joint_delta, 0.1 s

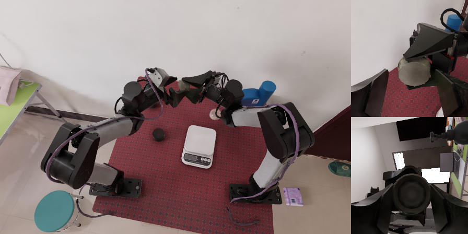R joints 23 102 44 63 -37 105, 357 19 247, 49 87 8, -14 16 -98, 55. L joints -23 79 34 52 30 -2, 344 37 259, 60 -80 10, -80 -60 -2, 73. Camera -141 32 864, 49 2 -87, 5 -100 0

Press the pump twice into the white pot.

R485514541454455384486 L564422500374551517460
